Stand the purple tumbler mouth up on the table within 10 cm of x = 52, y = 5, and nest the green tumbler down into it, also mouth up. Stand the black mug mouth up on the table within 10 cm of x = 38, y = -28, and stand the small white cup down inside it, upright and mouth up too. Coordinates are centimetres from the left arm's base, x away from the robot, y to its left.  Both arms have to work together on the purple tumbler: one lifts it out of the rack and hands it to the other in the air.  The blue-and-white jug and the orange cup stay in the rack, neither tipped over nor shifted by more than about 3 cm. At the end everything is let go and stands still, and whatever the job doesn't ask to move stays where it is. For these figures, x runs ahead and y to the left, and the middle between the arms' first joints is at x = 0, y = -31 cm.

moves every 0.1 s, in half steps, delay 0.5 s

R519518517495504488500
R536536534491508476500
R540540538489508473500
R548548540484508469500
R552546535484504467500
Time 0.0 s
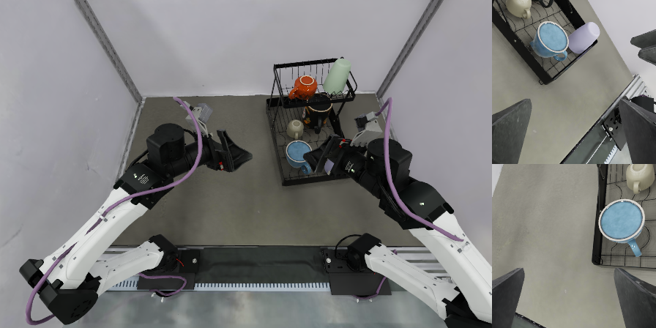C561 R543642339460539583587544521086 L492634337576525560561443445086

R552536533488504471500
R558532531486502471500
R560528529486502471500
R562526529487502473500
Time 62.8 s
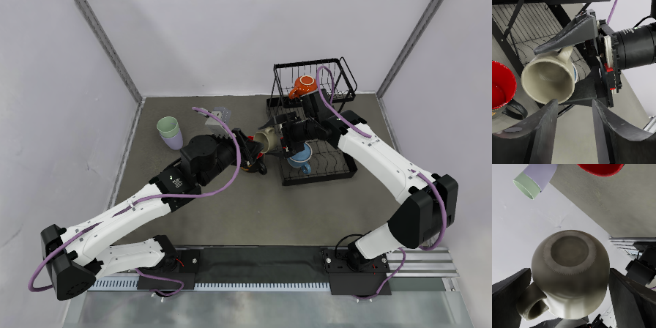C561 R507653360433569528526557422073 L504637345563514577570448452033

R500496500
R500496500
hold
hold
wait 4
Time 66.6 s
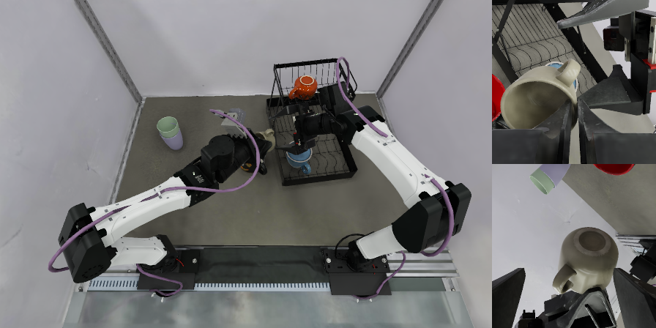C561 R516646363431565533522562425084 L513643352562516577571448453005

R563516481538496468500 L478550531448500535496
R569530484540498462500 L469550524446500533496
R570538492542498456500 L460554510444498533496
R570542496542500454500 L452558502441498531496
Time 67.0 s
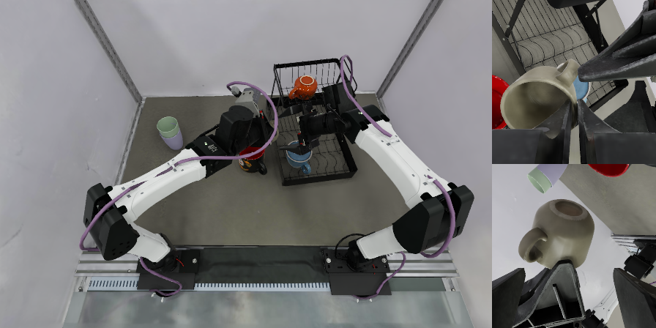C561 R518645361431564533526565428084 L517647364556539573581454463005

R556542503530502462500 L457542488455498522496
R554540505526502465500 L455538480457498520496
R551538509524502467500 L455530474461498518496
R551540509522504467500 L459518482465496514496
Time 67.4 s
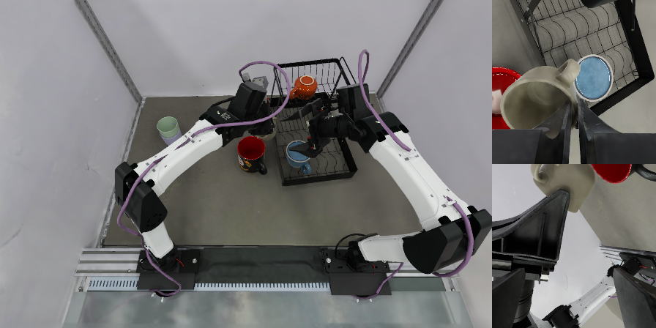C561 R525641356436562545535576445084 L517653373547563562588460473005

R542538508517504473500 L467514484470496510496
R534536508511504477500 L465516480472496509496
R531538512505504480500 L469512478476496507496
R529542513501506480500 L471508479478496507496
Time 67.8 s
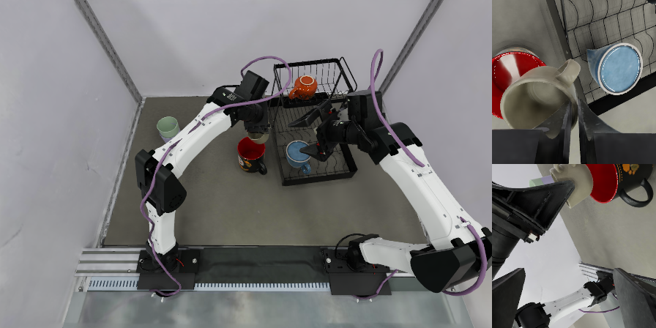C561 R530642354442561554546579460084 L512660374538579548592466482005

R529542513499506482500 L473506481478496507496
R526542509499506482500 L473506485480496505496
R526542507499506482500 L473508485478496505496
R524540507499506484500 L473506481482496505496
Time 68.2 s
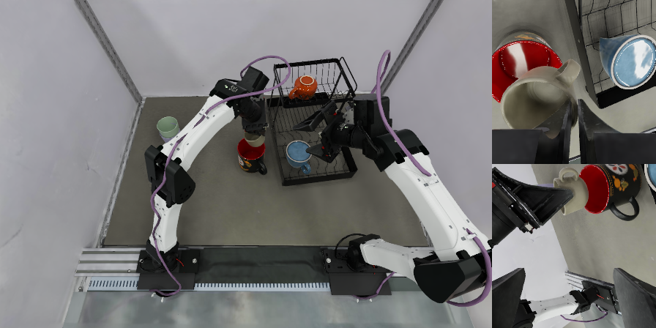C561 R533642353446560559552579468084 L510664374533586540594469487005

R522538507497506486500 L479500483486498503496
R520538509495506488500 L483496483490498503496
R518538509495506488500 L485492483492498500496
R518538509495506490500 L485492487492498500496
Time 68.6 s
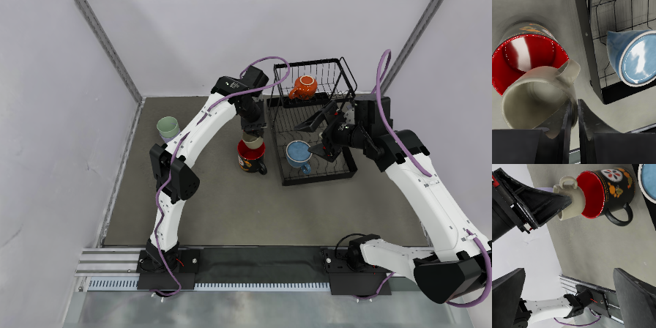C561 R535643354448560561555578469084 L508666374531589534595471489005

R518538509494506490500 L485492487492498500496
R516532507495506490500 L487490489494498500496
R510518507498504494500 L492492492
R504512504 L496494496
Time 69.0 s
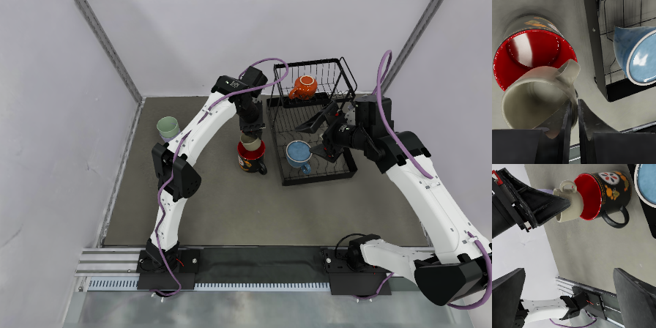C561 R535643354449560562556577471084 L507667374529590531596472490005

R500510502 L500496498
R498506502 L500494500
R498504502 L500494502
L500494502
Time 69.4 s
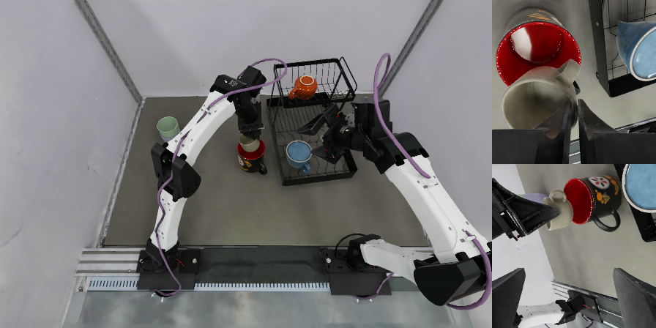C561 R538646355453563562558575468084 L505666372529591529596473492005

L500494502
L500496502
L500496502
hold
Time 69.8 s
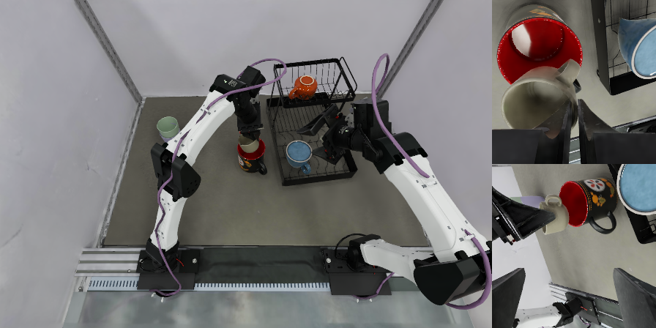C561 R538647355454564562559574468084 L505666372528592528596473492005

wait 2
L503508510500500504496
L507518518500498508496
L507540520499498510496
L503578516491498516496
L494596504487498517496
L494596504489498515496
L496596502493498512496
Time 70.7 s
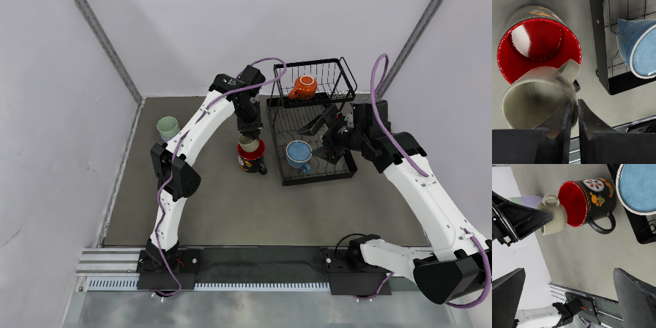C561 R538648355454564562559574467084 L506664373530590531595471492005

L500582506498500508496
L503578510
L501570512506498502496
L501566512508498502496
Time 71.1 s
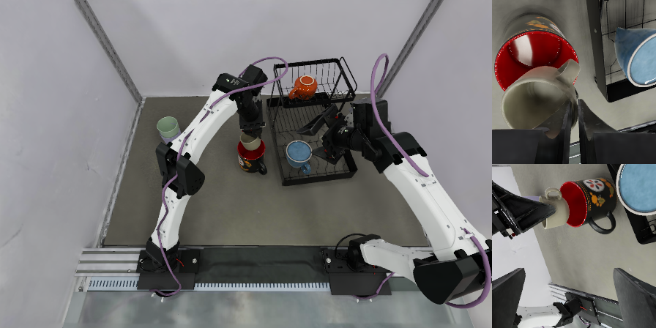C561 R538648355454564562559574467084 L507671374527593527596474493005

L501558512510500499496
L503544512510500499496
L501536510510500499496
L500520508510500499496
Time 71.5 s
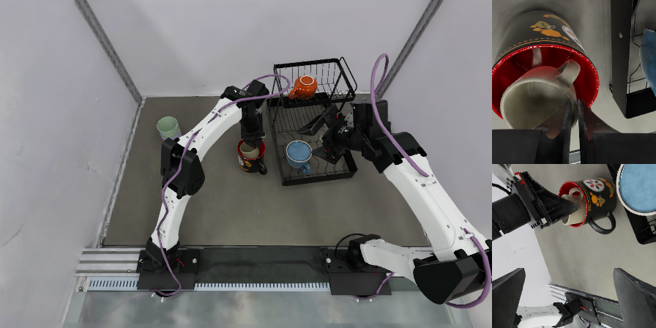C561 R538648355454564562559574467084 L506686374523595522597478494005

L496514504508500502496
L494504502506500502496
L494496500506500502496
L494496500506500502514
